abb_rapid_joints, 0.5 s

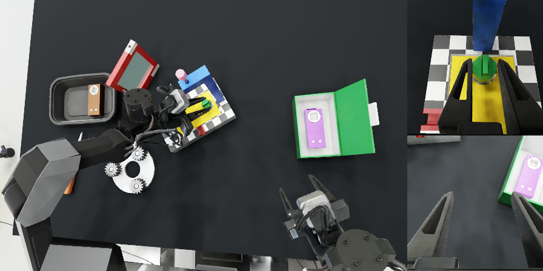R joints 15 46 -21 -14 6 -12, 261 -258 176, 74 35 -58, 43 -90 0, 55. L joints -37 121 -83 -24 -15 27, 455 -43 65, 43 -76 -49, -87 -49 0, 23. Camera 299 -196 730, 11 22 -97, 2 -97 -22
T_ROB_R: MoveAbsJ [14.8,45.7,-21.1,-13.7,5.5,-12.2], vmax, fine, tool0;
T_ROB_R: g_MoveTo 55.2;
T_ROB_L: MoveAbsJ [-37.0,120.8,-83.5,-23.6,-14.8,26.8], vmax, fine, tool0;
T_ROB_L: g_MoveTo 22.9;

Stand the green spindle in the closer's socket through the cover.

T_ROB_R: g_MoveTo 56.1;
T_ROB_L: MoveAbsJ [-36.7,122.4,-84.1,-23.9,-15.1,27.1], vmax, fine, tool0;
T_ROB_L: g_MoveTo 0.0;
